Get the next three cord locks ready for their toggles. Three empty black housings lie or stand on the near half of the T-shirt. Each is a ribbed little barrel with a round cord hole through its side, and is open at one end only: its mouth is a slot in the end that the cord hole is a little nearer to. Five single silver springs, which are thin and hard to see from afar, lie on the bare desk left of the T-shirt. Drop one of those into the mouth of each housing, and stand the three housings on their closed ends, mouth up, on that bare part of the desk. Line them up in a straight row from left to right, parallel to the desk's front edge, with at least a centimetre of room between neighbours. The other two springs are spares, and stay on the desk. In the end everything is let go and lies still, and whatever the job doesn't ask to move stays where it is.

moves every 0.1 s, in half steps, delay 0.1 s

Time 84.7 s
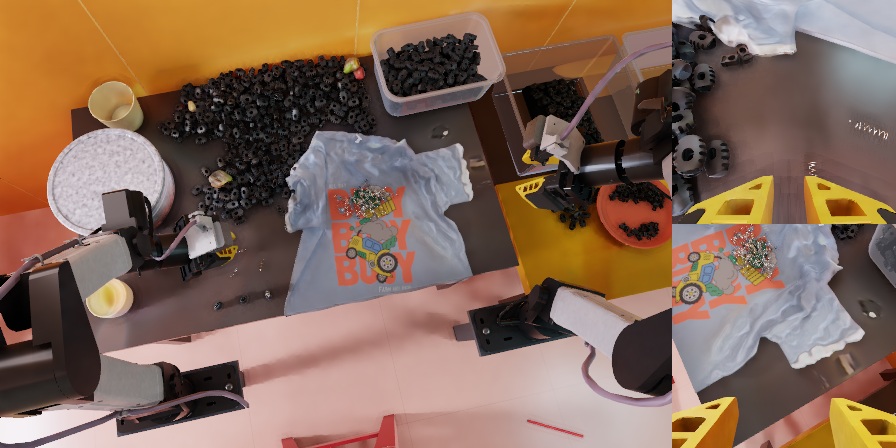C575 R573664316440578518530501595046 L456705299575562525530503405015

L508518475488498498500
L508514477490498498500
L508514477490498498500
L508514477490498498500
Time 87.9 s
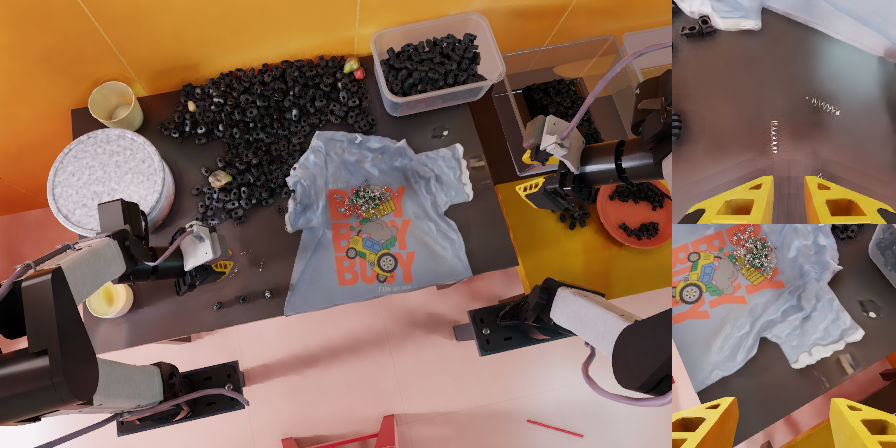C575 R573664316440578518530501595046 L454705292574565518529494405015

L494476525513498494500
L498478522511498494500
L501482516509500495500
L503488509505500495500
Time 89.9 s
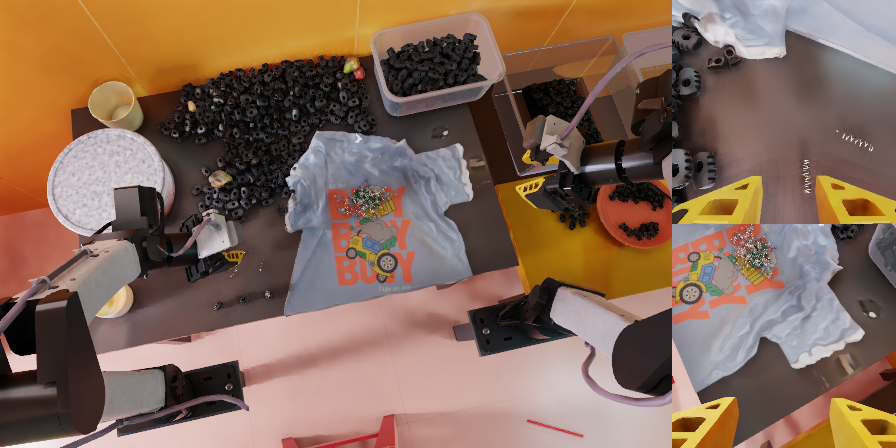C575 R573664316440578518530501595046 L458703298568570522530501405026

L503518480491496505500
L503516478491498505500
L503516478491498505500
L501512484493498503500
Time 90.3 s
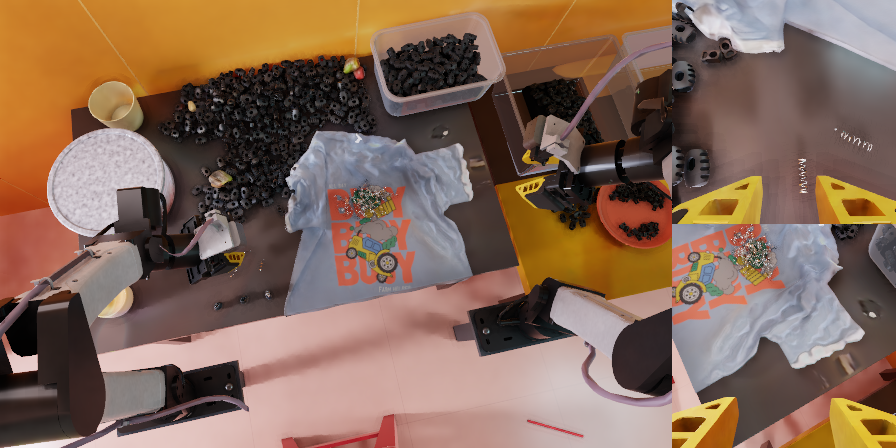C575 R573664316440578518530501595046 L459704297567571522531500405026

L500508490
L501504496
hold
hold
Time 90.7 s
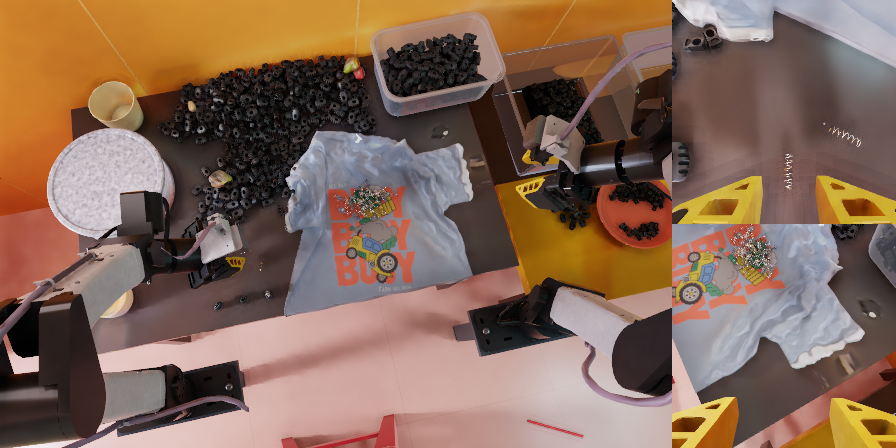C575 R573664316440578518530501595046 L459705295566573520532498405026

hold
hold
L504504501
L506510501
L508514499
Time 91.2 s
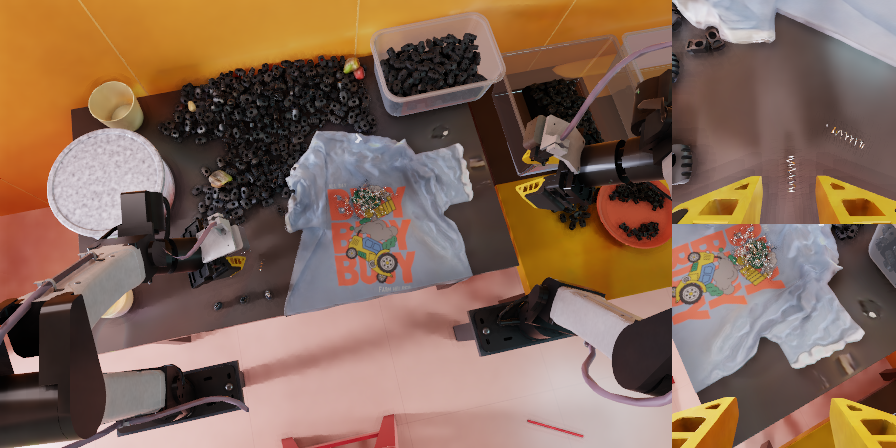C575 R573664316440578518530501595046 L459705296565573521532499405026

L507514497
L505514495494500499500
L501514494494500499500
L501512494494500499500
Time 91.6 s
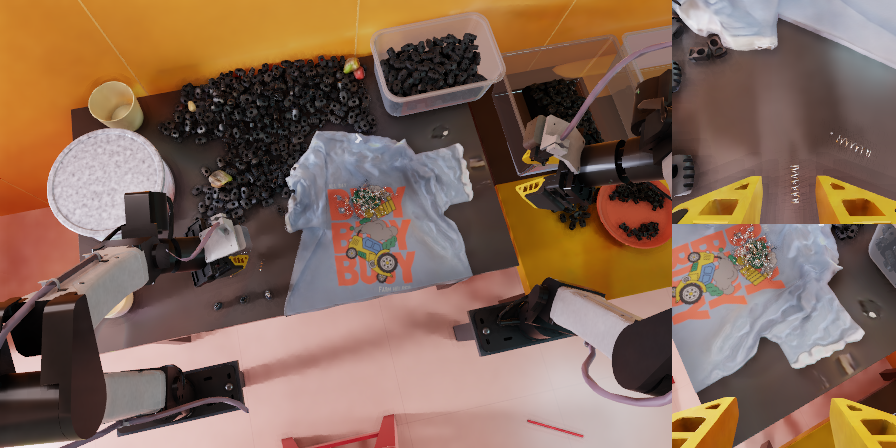C575 R573664316440578518530501595046 L460706296566572522531501405026

L501512494494500499500
L501510494494500499500
L501508496
L500504498
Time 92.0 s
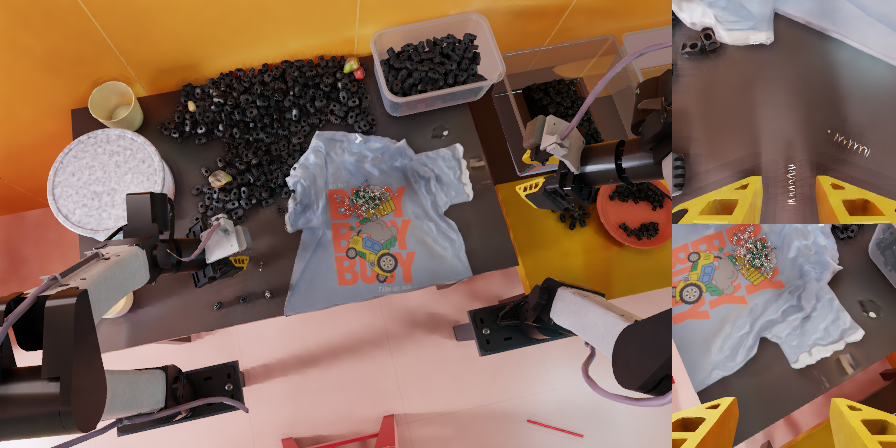C575 R573664316440578518530501595046 L460707296566572521531499405026

hold
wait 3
L500502500
hold
L500502500500500500474
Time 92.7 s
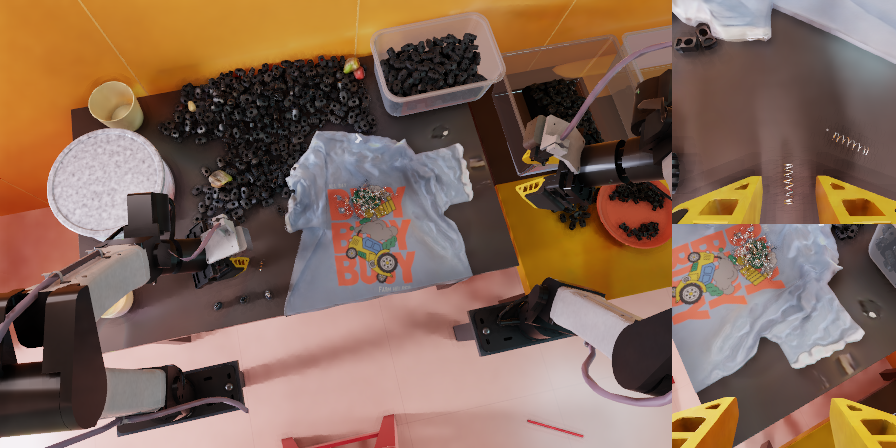C575 R573664316440578518530501595046 L460708295566573520531498405026

L500502502500500500474
L500502500500500500494
hold
hold
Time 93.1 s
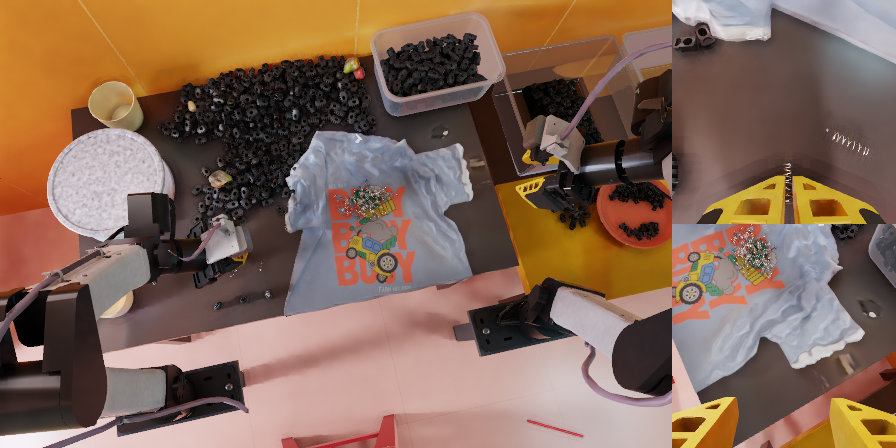C575 R573664316440578518530501595046 L460708296566572520531498405003

hold
L500480500
L500460500
L497440504498496512498
L497424522504494523498
L494436527504486535498
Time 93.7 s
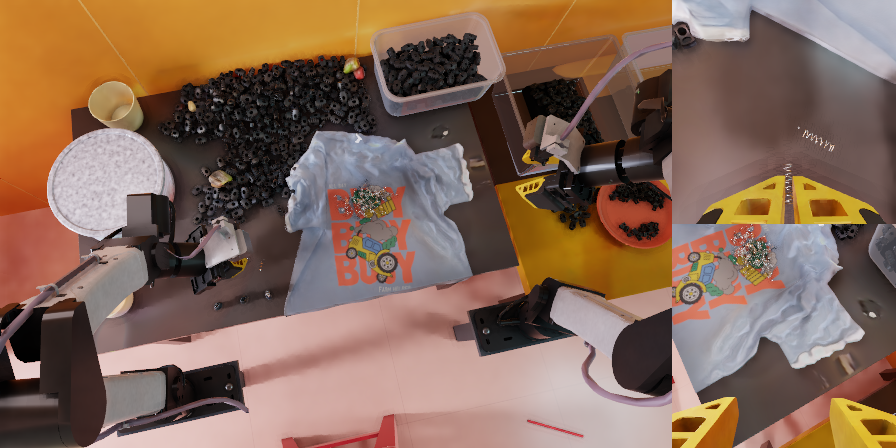C575 R573664316440578518530501595046 L461704292564575515532492405003

L491460521500480540498
L487480504491474545498
L484488499488470547498
L484486501488468547498
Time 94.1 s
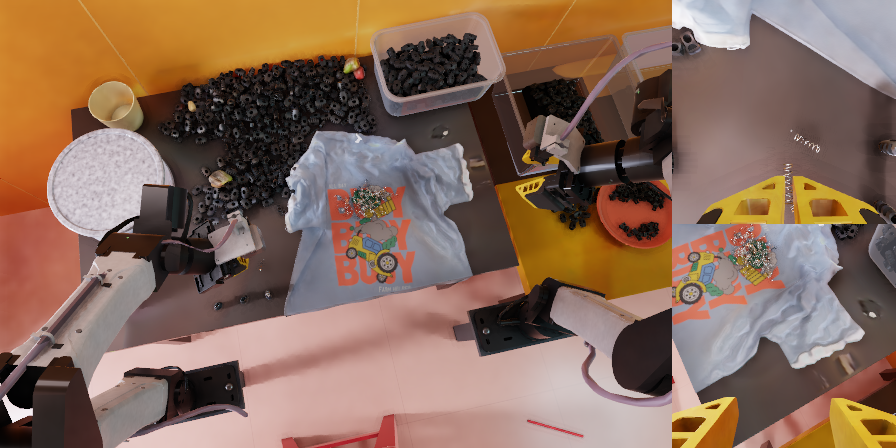C575 R573664316440578518530501595046 L462700290548586514537494407003

L483482503491466545498
L483480505491466545498
L483478505491466543498
L485480506491466543498
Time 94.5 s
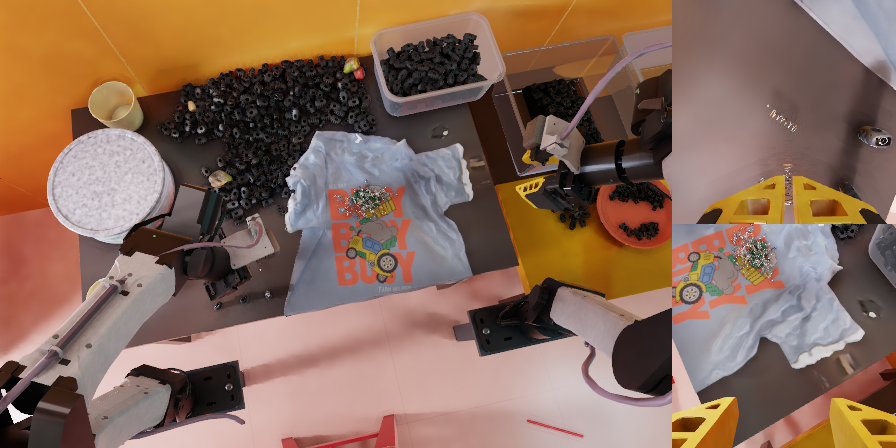C575 R573664316440578518530501595046 L461700286526596506548493412003

L487484504489466543498
L490486500487468542498
L491484503487468541498
L493484503488468539498
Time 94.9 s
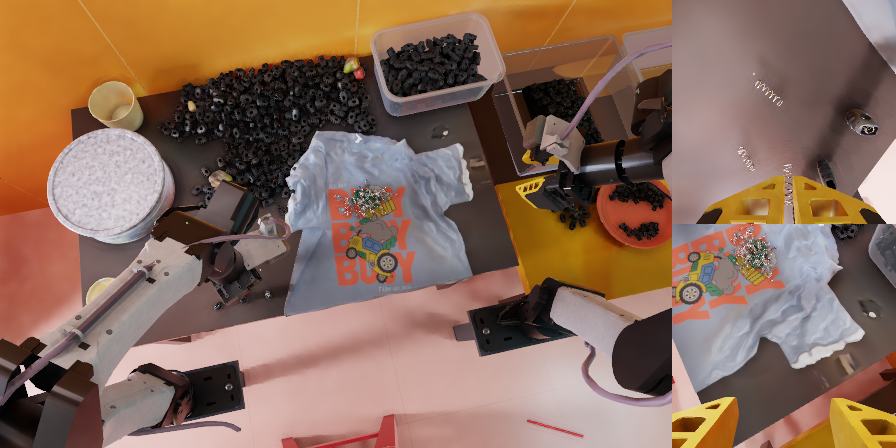C575 R573664316440578518530501595046 L460700281502600493561493421003

L494486501486470536498
L496486499486470536498
L498486498484472534498
L502486498485474532498
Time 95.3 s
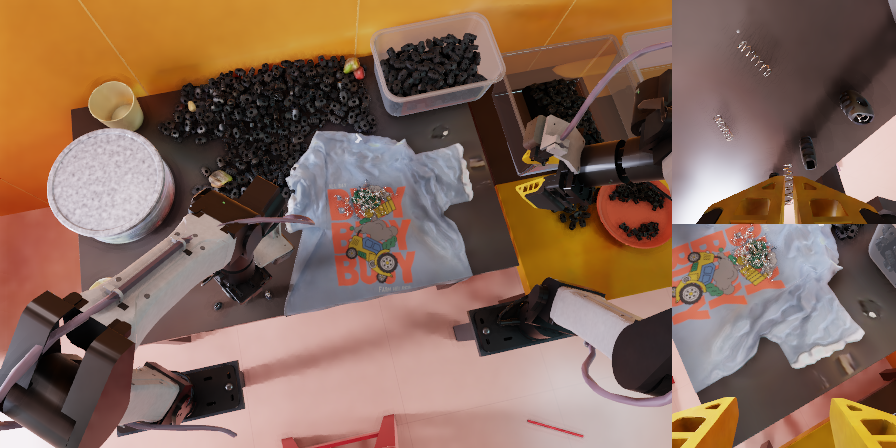C575 R573664316440578518530501595046 L460699277486597478570494429003

L502488500487476528498
L503490505493482521498
L501490504491482521498
L502490500486482522498
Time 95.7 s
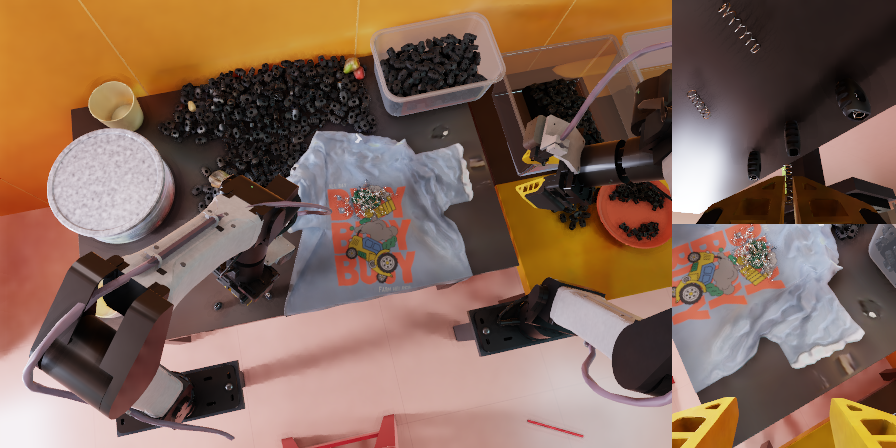C575 R573664316440578518530501595046 L460699274476590464578496438003

L504492501487484518498
L506496503487486516498
L505496505485484516498
L507496507490488511498
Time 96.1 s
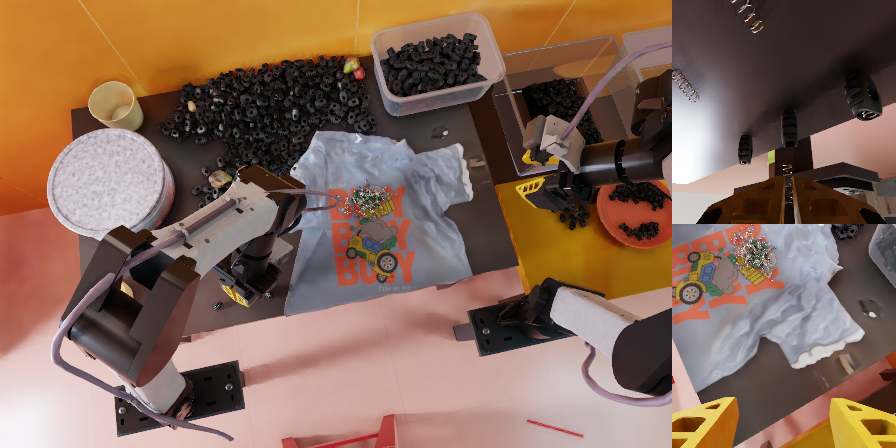C575 R573664316440578518530501595046 L459699272470583453583499445003

L505494509497494506498
L504490511
L504490511
L502490511
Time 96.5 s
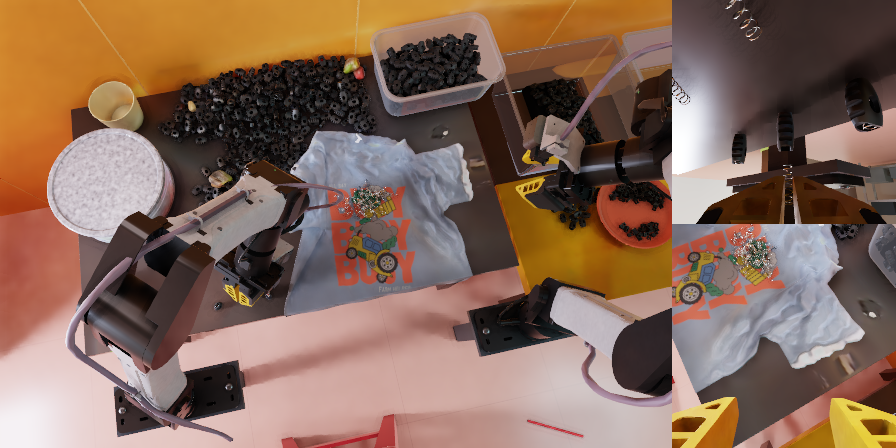C575 R573664316440578518530501595046 L460699272469580448585499447003

L502490511
L503494509
L499496504
hold
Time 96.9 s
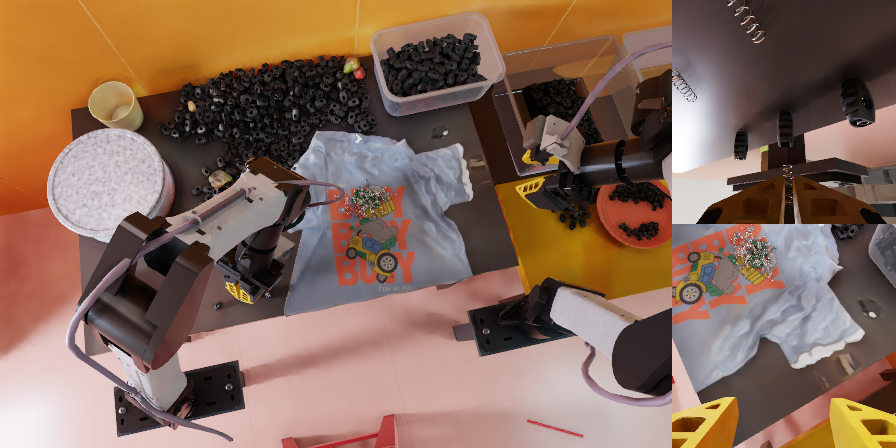C575 R573664316440578518530501595046 L460698273469580449585500448003

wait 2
L497506504
L497512504
L500518502
L500516502
L498512502
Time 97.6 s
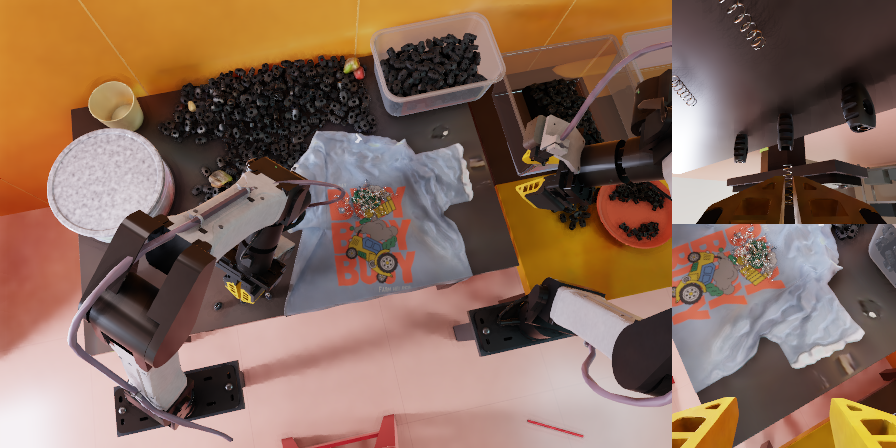C575 R573664316440578518530501595046 L461699273469580449585500448003

L496508499
L498508500
L498508500
L498508500
L496506499
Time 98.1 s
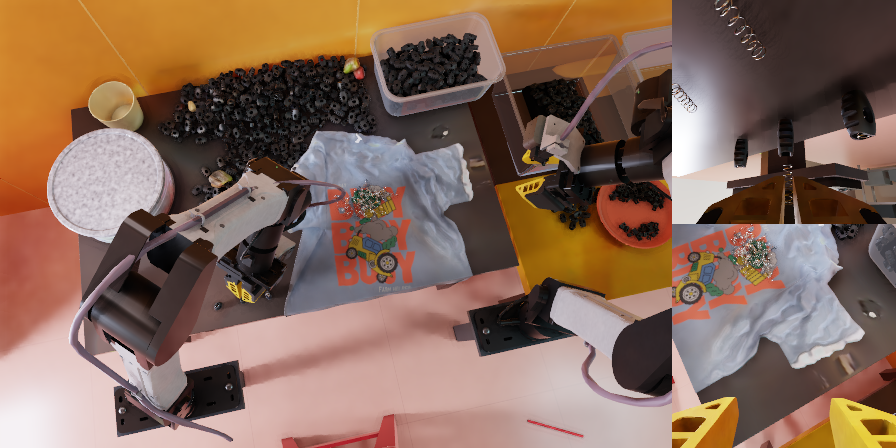C575 R573664316440578518530501595046 L461700274469580449585500448003

L494504497
L495502495
L495502495
L497502495
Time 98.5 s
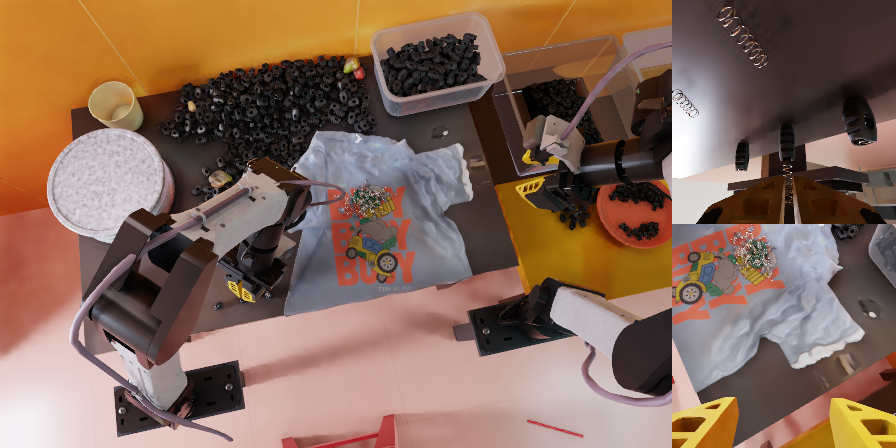C575 R573664316440578518530501595046 L461700274469580449585500448003

hold
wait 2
L498504500
L498508500
L498510500
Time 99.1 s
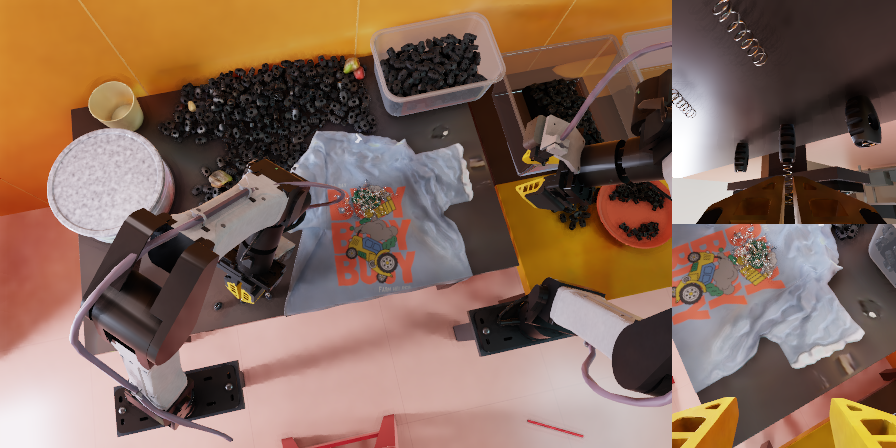C575 R573664316440578518530501595046 L460701273469580449585500448003

L498510500
L498506500
hold
hold
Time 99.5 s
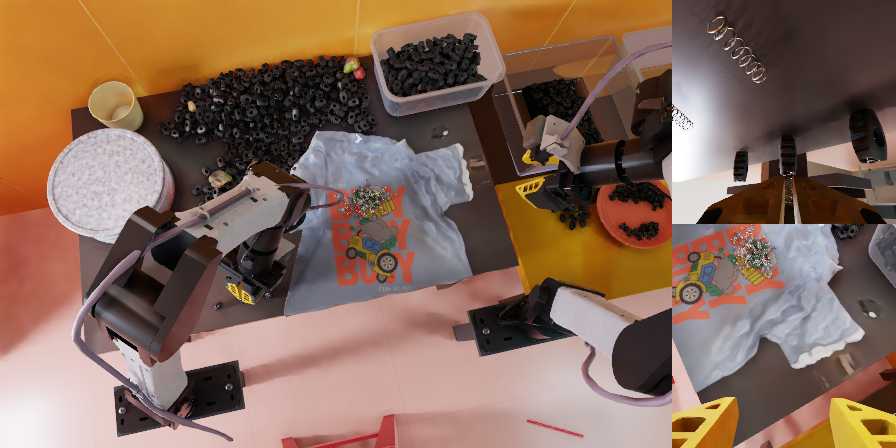C575 R573664316440578518530501595046 L460702273468580449585500448003

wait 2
L500500500500500500514
L500500500500500500512
L500500500500500500508
hold
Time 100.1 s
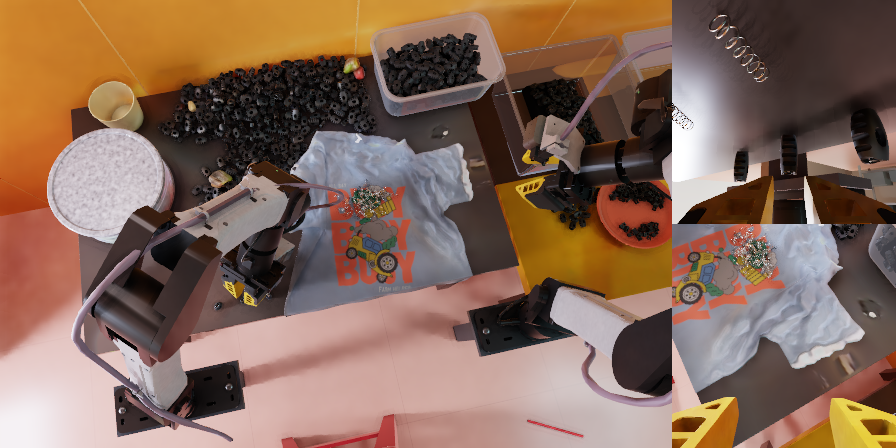C575 R573664316440578518530501595046 L460702273469580449585500448015

hold
hold
L500484500
L500466500502500498500
L493440505509500493500
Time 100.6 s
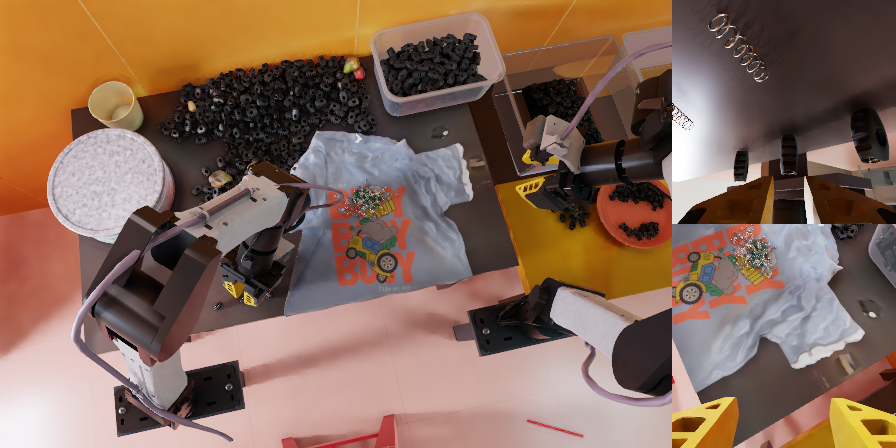C575 R573664316440578518530501595046 L460702273468579448585500448015

L489418517520500487500
L462410532529500480520
L439414541531502481520
L427428541527504484529
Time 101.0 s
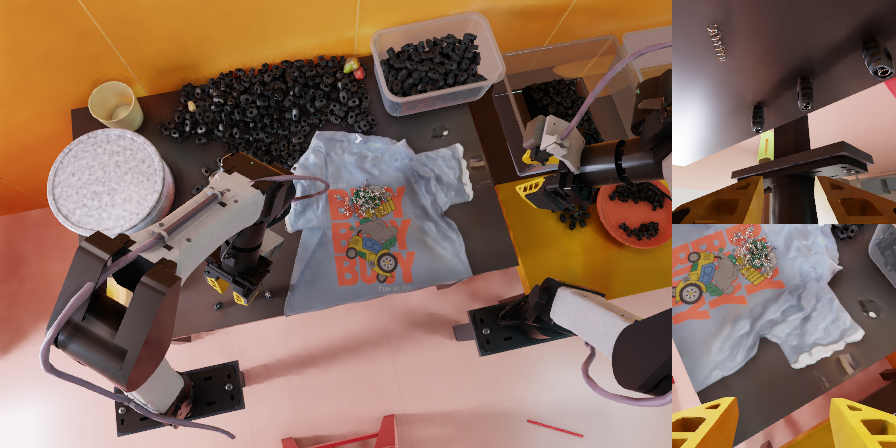C575 R573664316440578518530501595046 L455691275474585454587500450029

L426438535522508487520
L432446532520510489509
L440448531520512489521
L451450531520512489521
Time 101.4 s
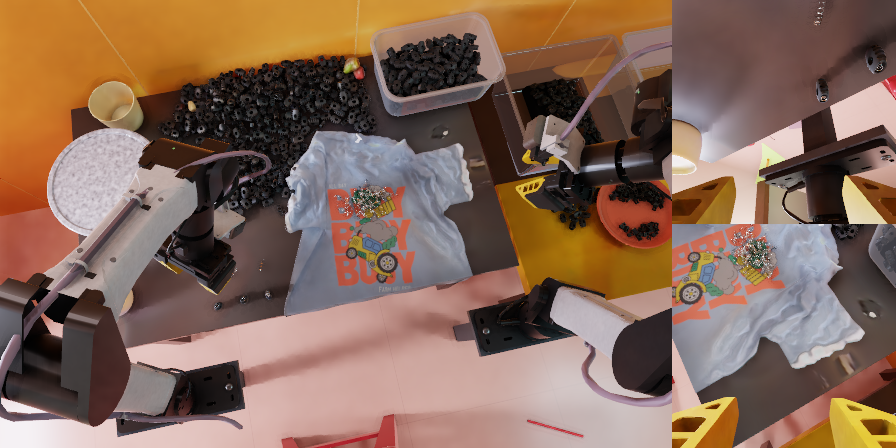C575 R573664316440578518530501595046 L443684279480590462588499452059

L461454528518512491509
L470458525517510493500
L476462522515508494500
L481462519515506494500
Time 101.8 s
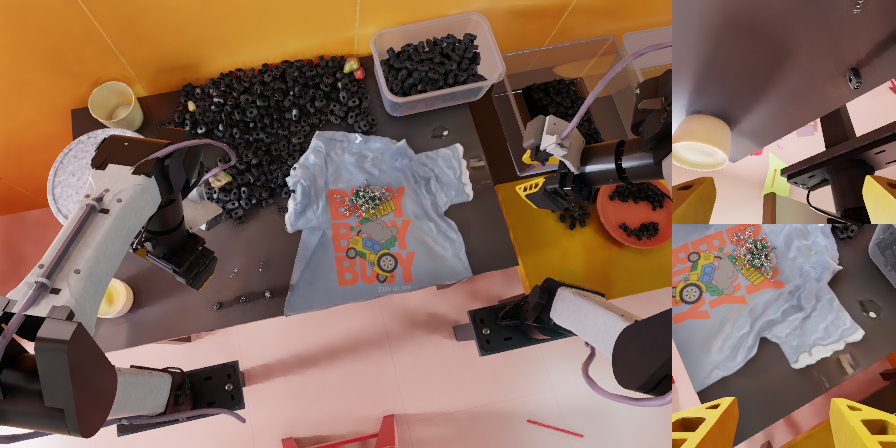C575 R573664316440578518530501595046 L436680282483593467587498451074

L485464520515506494520
L487466518517506493520
L489466518519506493509
L489466518519504493500
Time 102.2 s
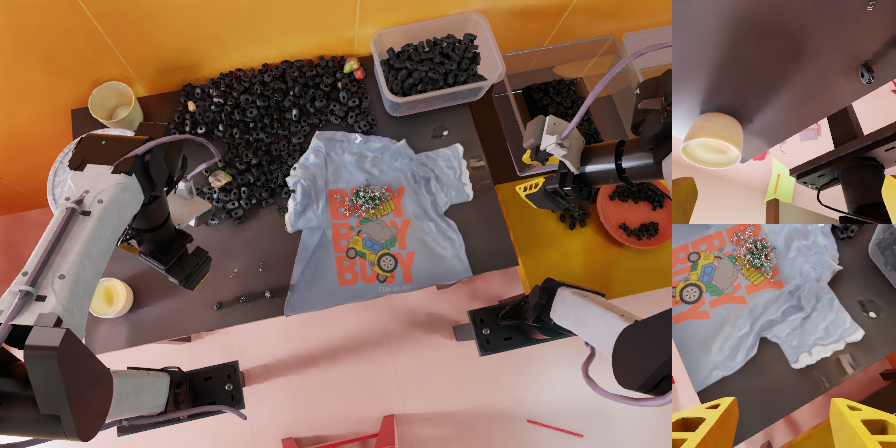C575 R573664316440578518530501595046 L433679283485594470586498450093

L491468519519504493500
L497472520517504495500
L501474518515504494500
L503476519515504496500
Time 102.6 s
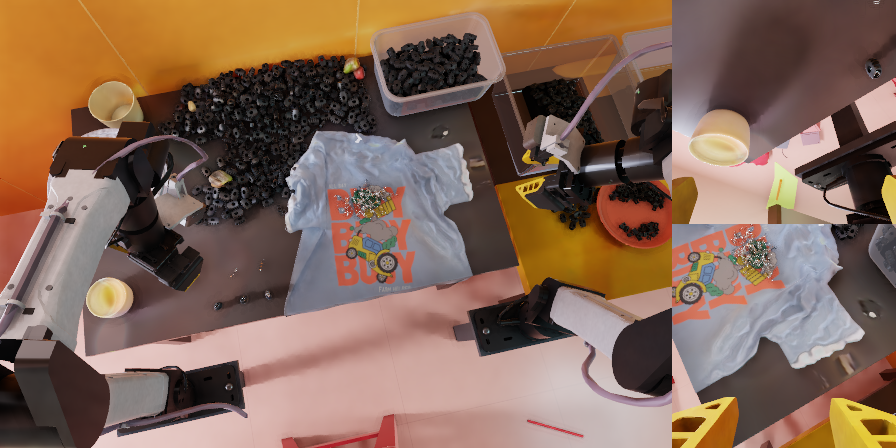C575 R573664316440578518530501595046 L431677283486595472586497449093

L503476519515502496500
L503476517515502496500
L503476517515500496500
L504480515512500498500
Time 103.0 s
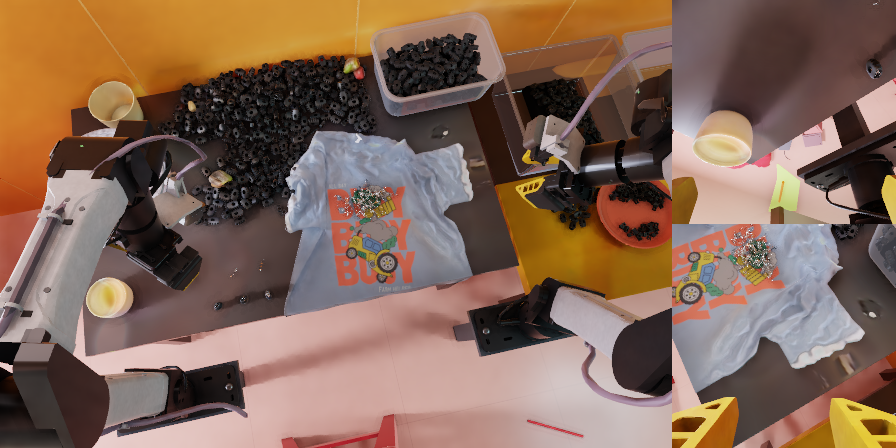C575 R573664316440578518530501595046 L431676284486596474585498448093

L505490509507500497500
L504498503
hold
hold
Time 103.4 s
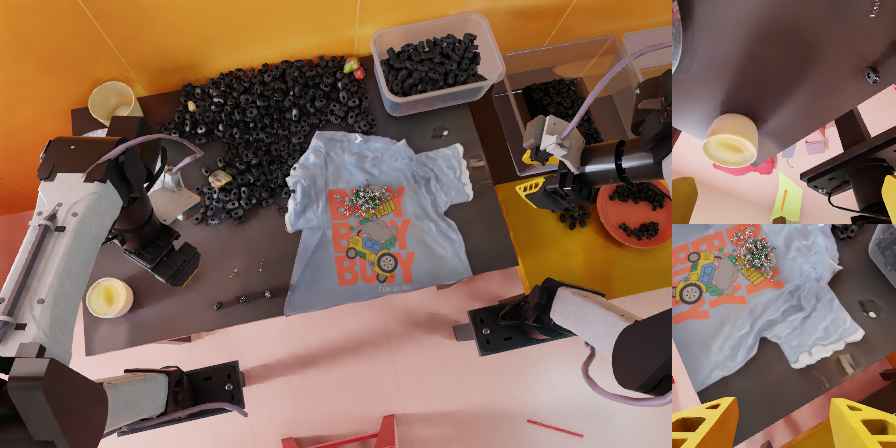C575 R573664316440578518530501595046 L431674285487597478585499448093

hold
hold
hold
hold
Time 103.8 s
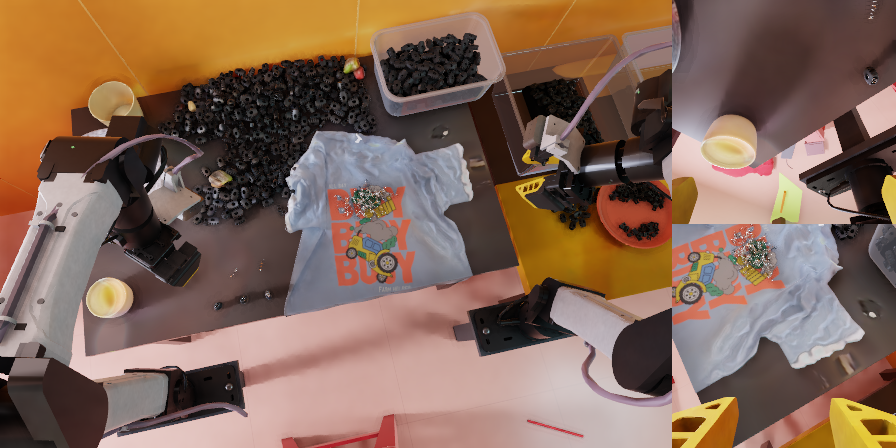C575 R573664316440578518530501595046 L431674285488597478585499448093

hold
hold
hold
hold
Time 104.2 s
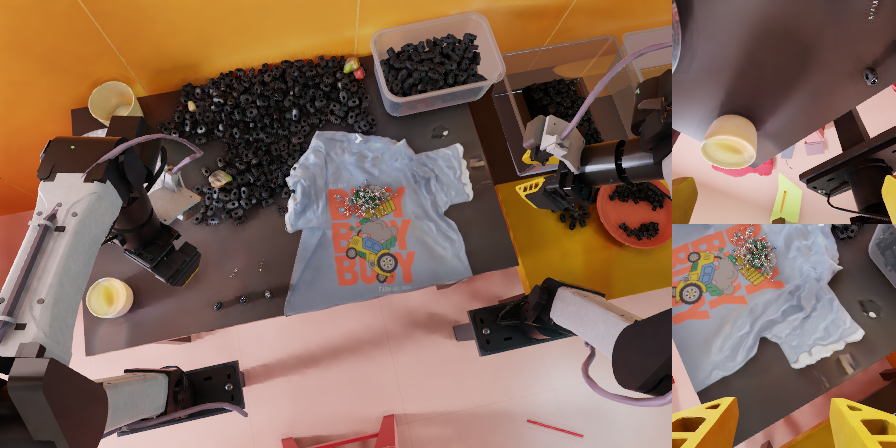C575 R573664316440578518530501595046 L431674285488597478585499448093

hold
hold
hold
hold
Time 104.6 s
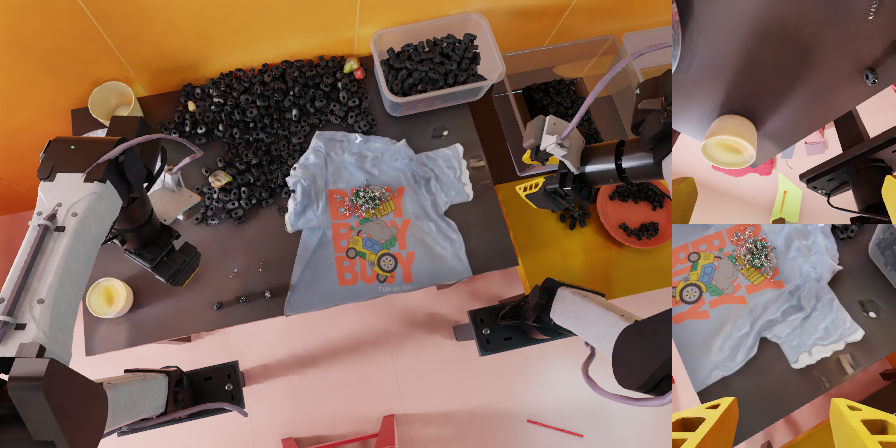C575 R573664316440578518530501595046 L431674285488597478585499448093

done
